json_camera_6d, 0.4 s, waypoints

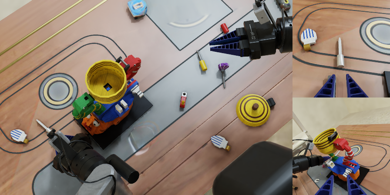R 172 -133 1037, -99 9 12, 2 -71 70, 20. L -258 121 1189, -63 -38 68, 66 -72 22, 18. Camera 1201, 0 -34 -94
{"right": {"position": [0.172, -0.133, 1.037], "rotation": [-0.143, -0.695, -0.705, 0.019, -0.714, 0.700], "gripper": 0.020}, "left": {"position": [-0.258, 0.121, 1.189], "rotation": [-0.403, -0.586, -0.703, 0.661, -0.718, 0.219], "gripper": 0.018}}

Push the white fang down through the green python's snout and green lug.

{"right": {"position": [0.182, -0.131, 1.034], "rotation": [-0.140, -0.697, -0.703, -0.011, -0.709, 0.705], "gripper": 0.020}, "left": {"position": [-0.260, 0.121, 1.200], "rotation": [-0.391, -0.580, -0.715, 0.654, -0.721, 0.228], "gripper": 0.018}}
